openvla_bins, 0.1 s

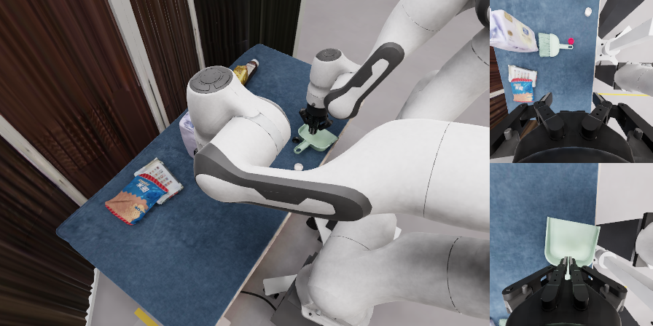R 257 -126 1122, 5 57 82, 81 46 -36, 5. L -52 47 733, 0 54 84, 83 46 -30, 85. Camera 936, 0 -55 -83

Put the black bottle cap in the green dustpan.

121 129 127 133 130 126 132 128 128 128 128 128 128 255
